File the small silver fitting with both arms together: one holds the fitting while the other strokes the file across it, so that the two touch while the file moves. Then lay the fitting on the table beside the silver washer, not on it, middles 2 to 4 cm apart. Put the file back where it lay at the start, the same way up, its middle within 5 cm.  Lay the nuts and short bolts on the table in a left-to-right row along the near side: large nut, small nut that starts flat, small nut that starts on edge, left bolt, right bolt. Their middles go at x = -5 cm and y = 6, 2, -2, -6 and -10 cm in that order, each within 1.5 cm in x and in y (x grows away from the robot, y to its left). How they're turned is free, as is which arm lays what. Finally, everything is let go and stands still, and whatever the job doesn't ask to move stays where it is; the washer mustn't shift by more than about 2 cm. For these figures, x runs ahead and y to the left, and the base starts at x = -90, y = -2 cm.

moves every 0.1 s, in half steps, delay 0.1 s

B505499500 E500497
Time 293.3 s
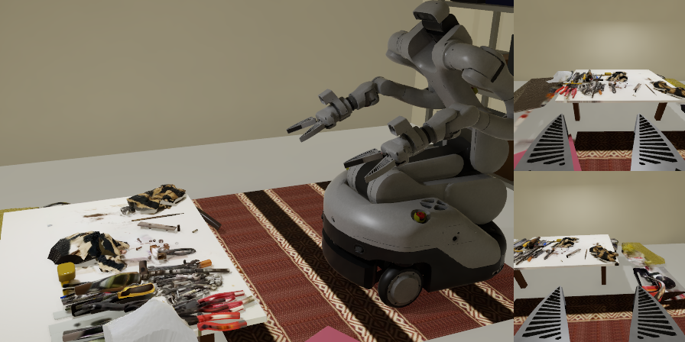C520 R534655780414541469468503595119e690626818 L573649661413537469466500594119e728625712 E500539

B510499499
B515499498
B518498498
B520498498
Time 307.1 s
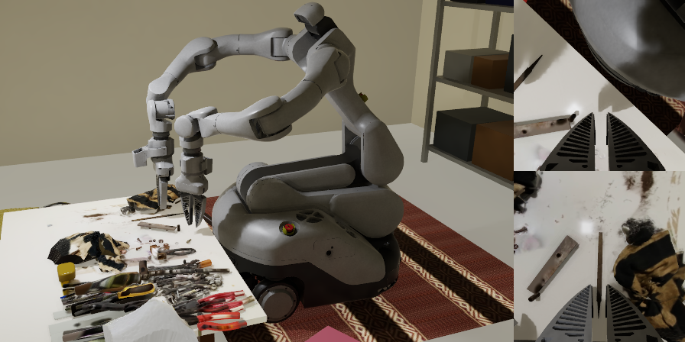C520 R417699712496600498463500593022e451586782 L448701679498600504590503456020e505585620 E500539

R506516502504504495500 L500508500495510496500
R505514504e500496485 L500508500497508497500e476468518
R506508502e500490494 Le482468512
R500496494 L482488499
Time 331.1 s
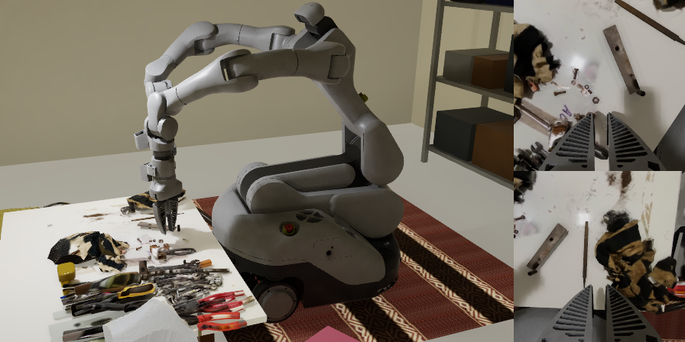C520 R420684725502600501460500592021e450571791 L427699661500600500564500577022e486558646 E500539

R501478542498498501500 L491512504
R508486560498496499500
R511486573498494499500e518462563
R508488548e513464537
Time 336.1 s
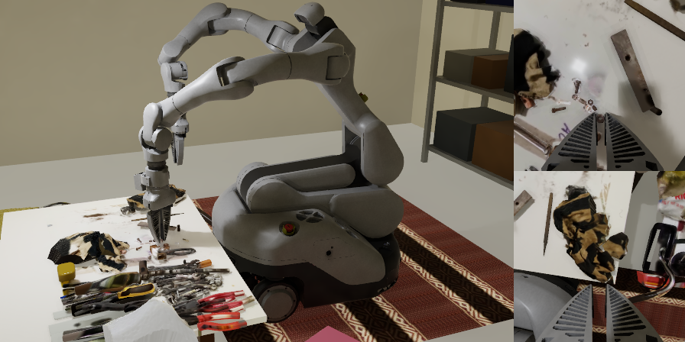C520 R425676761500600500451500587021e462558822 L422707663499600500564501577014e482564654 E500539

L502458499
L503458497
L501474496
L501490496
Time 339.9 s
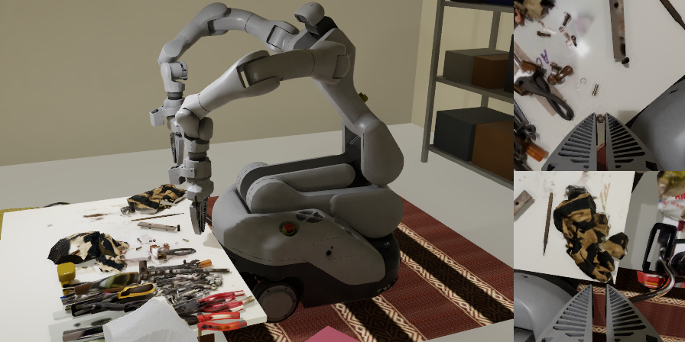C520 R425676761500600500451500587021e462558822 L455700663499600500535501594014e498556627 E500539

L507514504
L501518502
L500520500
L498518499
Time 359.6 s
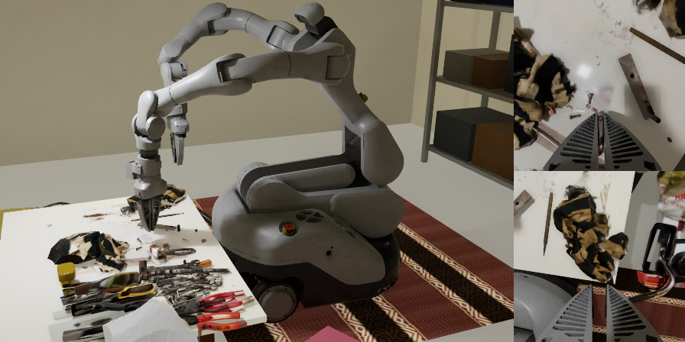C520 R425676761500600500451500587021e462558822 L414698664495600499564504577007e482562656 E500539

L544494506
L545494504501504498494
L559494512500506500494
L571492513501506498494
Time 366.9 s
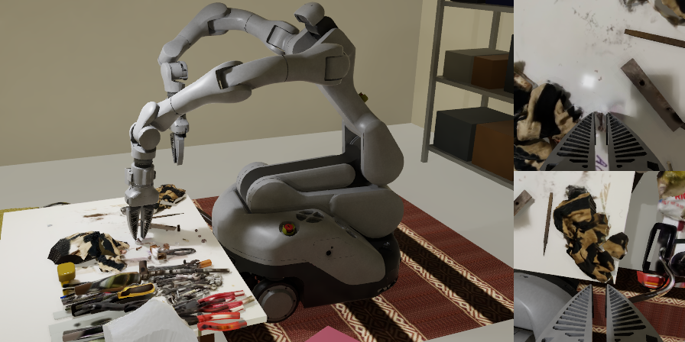C520 R425676762500600500451500587021e462558822 L404706665488599499581510558019e481569660 E500539

L501508502
L500506500499502502490
L498504499499502502490
L500502500500500500492
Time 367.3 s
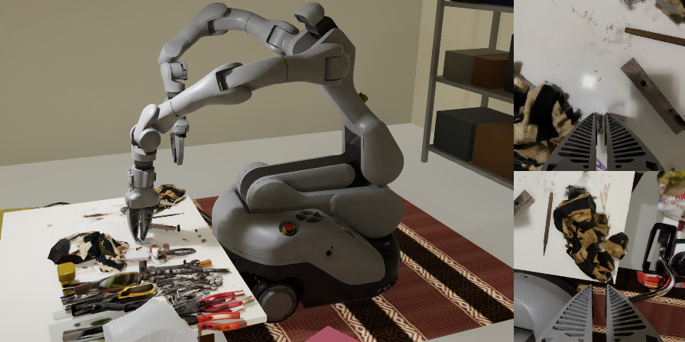C520 R425676762500600500451500587021e462558822 L404707665487599499581511557012e481570661 E500539

hold
L502500501500500500492
L502500501500500500493
L502500501500500500493
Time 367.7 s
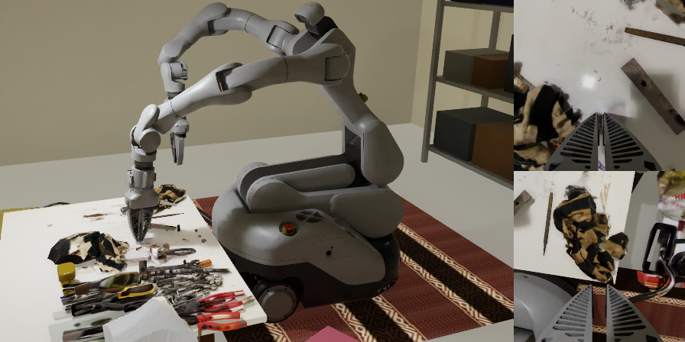C520 R425676762500600500451500587021e462558822 L404708665487599499581511557008e481570661 E500539

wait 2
L502494501
L502488501
L500472500
L498462499
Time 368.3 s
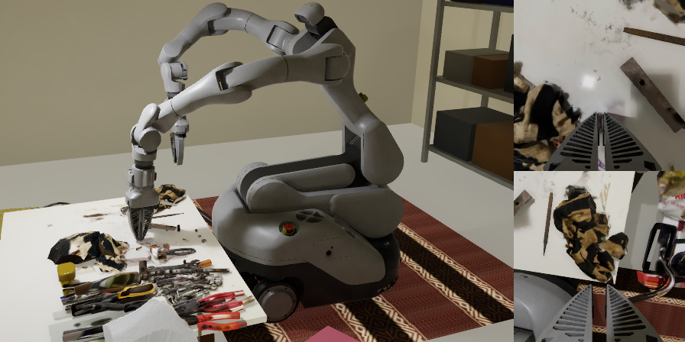C520 R425676762500600500451500587021e462558822 L405707665487599499581511557008e481570660 E500539

L498454501
L499454502
L499470502
L499486502
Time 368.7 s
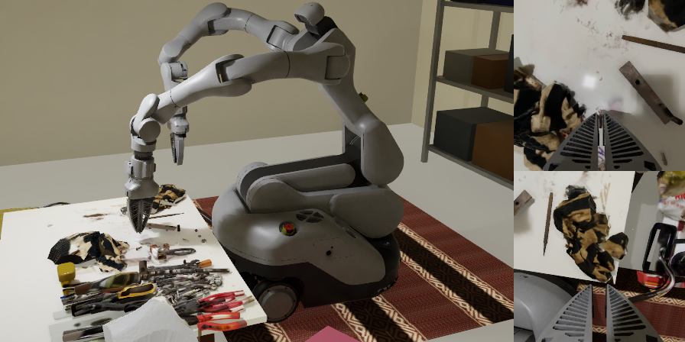C520 R425676762500600500451500587021e462558822 L404699665487599499581511557008e481564658 E500539

L503496505
L503498505
hold
hold
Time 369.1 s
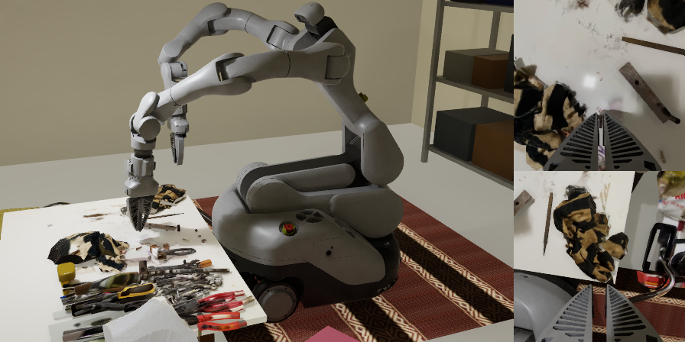C520 R425676762500600500451500587021e462558822 L404698665487599499581511557008e482563657 E500539

L519498522501510498493
L537496539499520496493
L546494546499524496493
L547492548499526498493
L539494540499522498493
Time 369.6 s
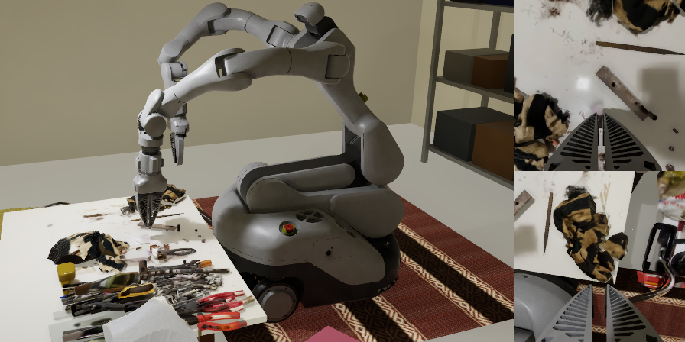C520 R425676762500600500451500587021e462558822 L413698673491600501588508546007e482559656 E500539

L539494540497524497493
L544494543497526497493
L540494544499524498493e504490493
L538494542499524498493e504492495
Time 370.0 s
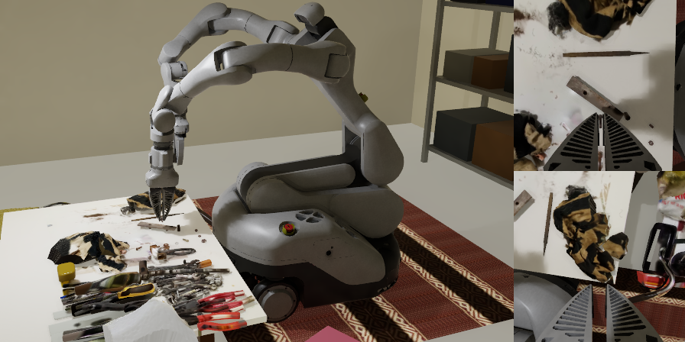C520 R425676761500600500451500587021e462558822 L421697682493600501595506531007e483554656 E500539

L550498545500524494493
L543498539499522496493
L540498542499522498493
L547502548497526497493
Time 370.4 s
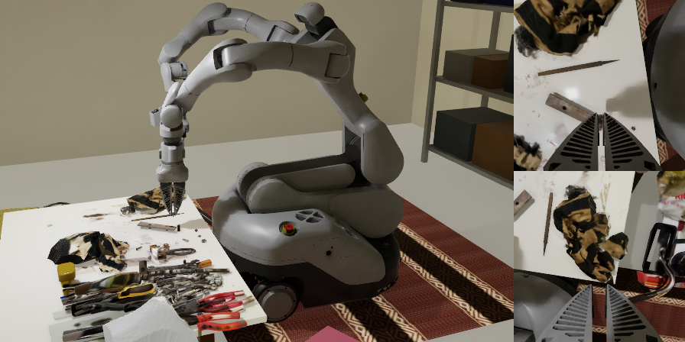C520 R425676761500600500451500587021e462558822 L430696691496600501599503516007e483552656 E500539

L540502542499524498493
L534514536499518498493e495510509
L531522531499514498493
L533528530499512496493
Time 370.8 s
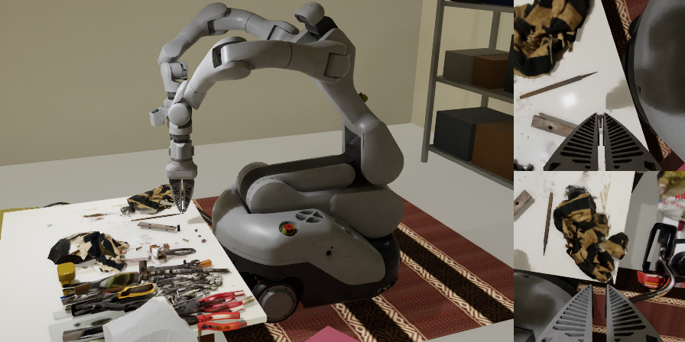C520 R425676761500600500451500587021e462558822 L436697698498600501600502503007e483552658 E500539

L525522521499512498493
L515514512501508498493
L507516506
L501520502
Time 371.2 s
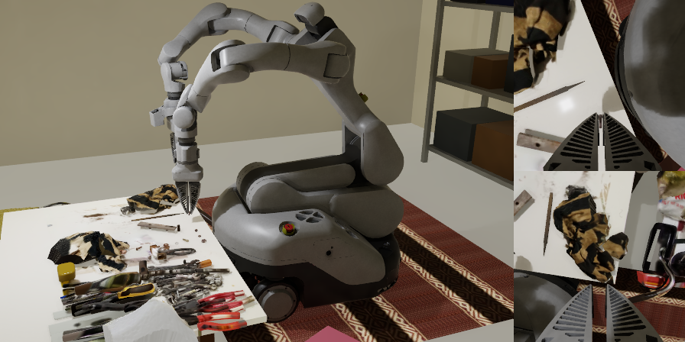C520 R425676761500600500451500587021e462558822 L442701702500600501600500496007e482554660 E500539

L500522500
L498518499
L498512499
L496512499
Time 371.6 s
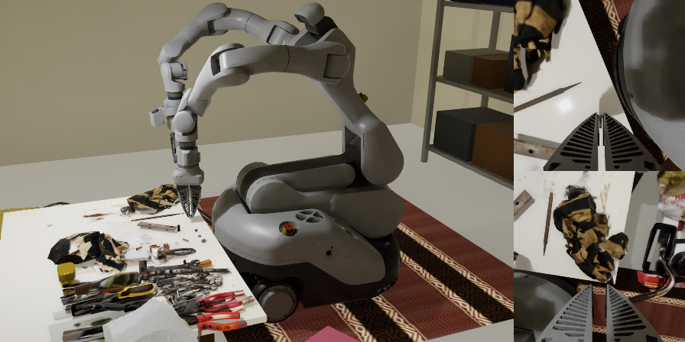C520 R425676761500600500451500587021e462558822 L442704703501600501600499496007e482557661 E500539

L496514499
L496514499
L496510499
L496508499
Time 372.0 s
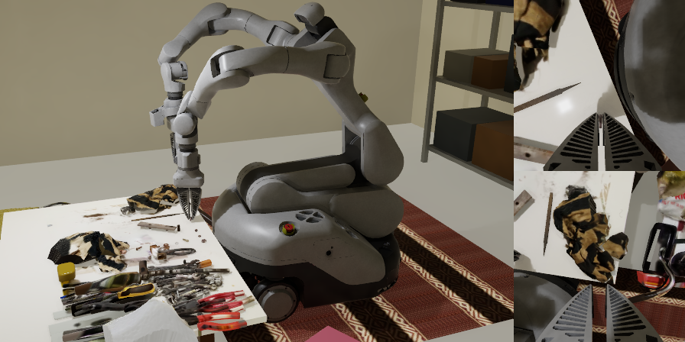C520 R425676761500600500451500587021e462558822 L442706703501600501600499496007e481558661 E500539

L496506499499500502514
L496504499499500502514
L499502498499500502513
hold
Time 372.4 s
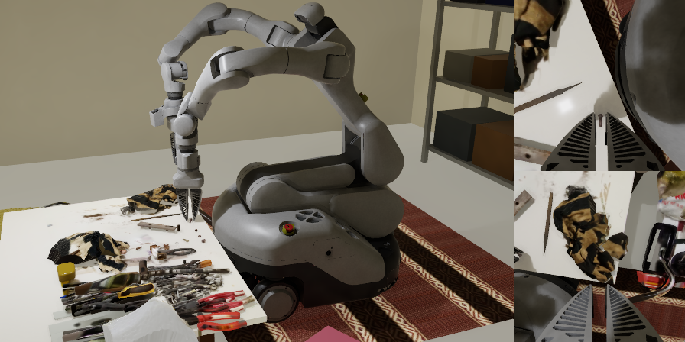C520 R425676761500600500451500587021e462558822 L442707703500600501600500496018e481559661 E500539

hold
hold
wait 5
L500494500
L500486500
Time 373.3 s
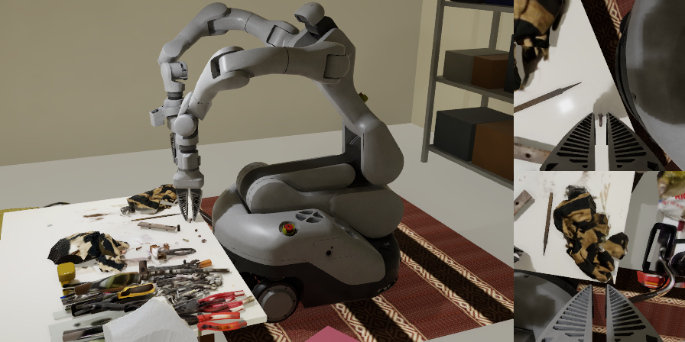C520 R425676761500600500451500587021e462558822 L442707702499600500600501496020e481558661 E500539

L492458492
L484434481
L469444462499508502500
L458464449499518504500
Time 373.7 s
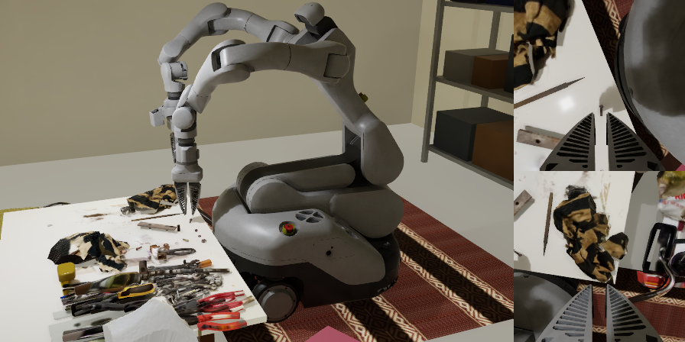C520 R425676761500600500451500587021e462558822 L441699699500600500600500494020e483553659 E500539

L458478443499520504500
L453484444499520504500
L454490442499520504500
L455492444498518506500e507504473
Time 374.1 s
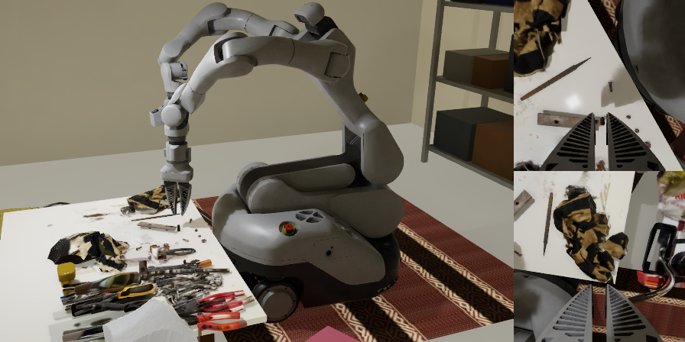C520 R425676761500600500451500587021e462558822 L433696688498600499598502480020e484549655 E500539

L456494442498520506500e506508471
L459498439499520504500
L460500440499518502500
L458498441499520502500
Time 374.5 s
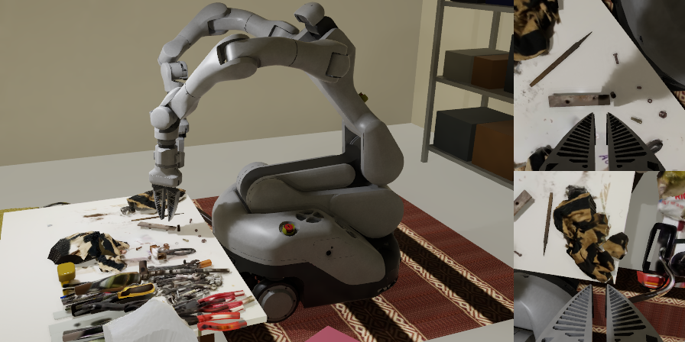C520 R425676761500600500451500587021e462558822 L424695677494600498594505466020e485550650 E500539

L459500439497520503500
L462500440497520503500
L462502440499520504500
L462502442499518502500
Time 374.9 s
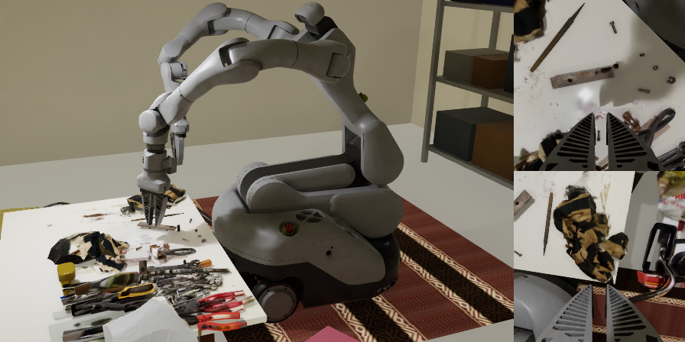C520 R425676762500600500451500587021e462558822 L416695665491600498588507453020e486553648 E500539

L468504450498516501500
L478504461498512501500e500524492
L485512471499512502500e500526492
L490518477499510502500
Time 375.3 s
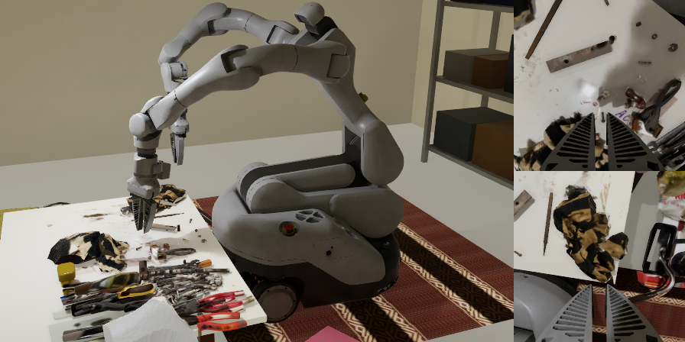C520 R425676762500600500451500587021e462558822 L410696656489599498582508443020e485558648 E500539

L491518481498508499500
L492514485498506499500
L493512488499506502500
L494508490499506502500
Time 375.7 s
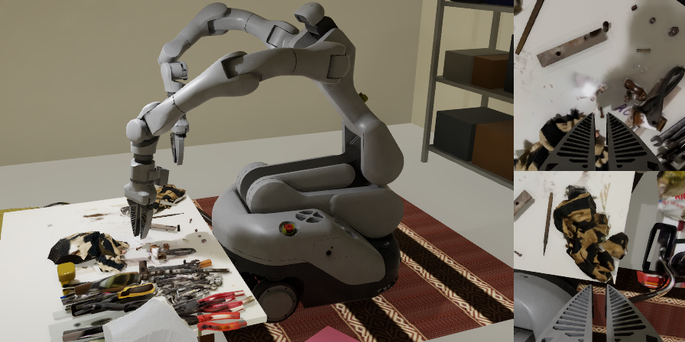C520 R425676762500600500451500587021e462558822 L408699653489599498579508439020e484562648 E500539

L495508486
L495508488498504499500
L494508490498506499500
L494506492
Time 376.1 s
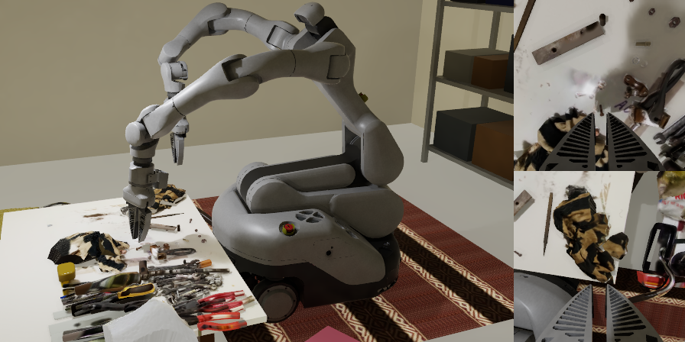C520 R425676762500600500451500587021e462558822 L407700651488599498577508437020e484564649 E500539

L497504495
hold
hold
hold
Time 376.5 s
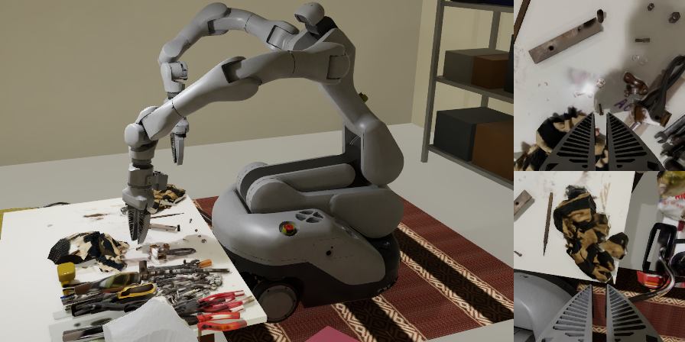C520 R425676762500600500451500587021e462558822 L407701650488599498577508436020e484565649 E500539

L503508505
L509516513
L512522516
L509524511
L505520505
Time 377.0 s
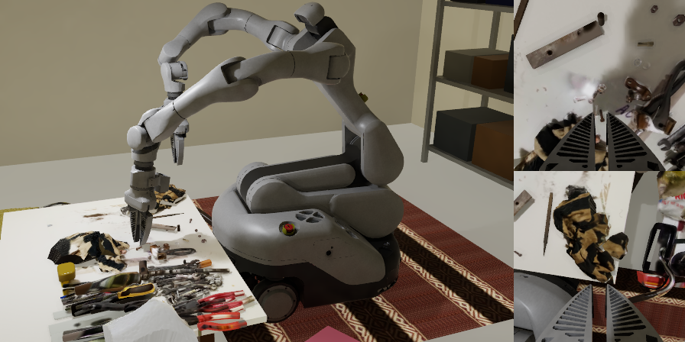C520 R425676762500600500451500587021e462558822 L408703652488599498576508436020e484566649 E500539

L504516501
L501510496
L499508496
L497506495
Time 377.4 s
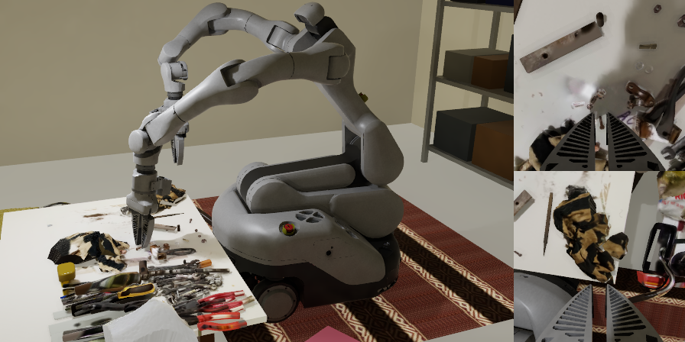C520 R425676762500600500451500587021e462558822 L409707654489599499576508436020e483568650 E500539

L499504496
L501502498499502502488
L501504498499502502488
L498502499500500500486
